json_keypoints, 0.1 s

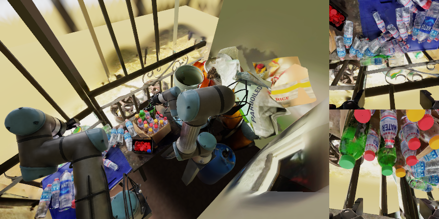R 510 -143 281, 57 48 -66, -64 77 0, 88. L 376 344 552, 49 2 -87, -3 100 0, 87. Camera -161 165 1129, 51 -37 -78, -59 -81 0
{"right": {"points": [441.4, -200.7, 360.2, 544.8, -184.1, 280.7, 475.9, -101.4, 281.2]}, "left": {"points": [317.2, 342.2, 656.6, 374.7, 397.9, 552.4, 377.9, 290.8, 552.0]}}

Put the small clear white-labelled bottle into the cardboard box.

{"done": true}
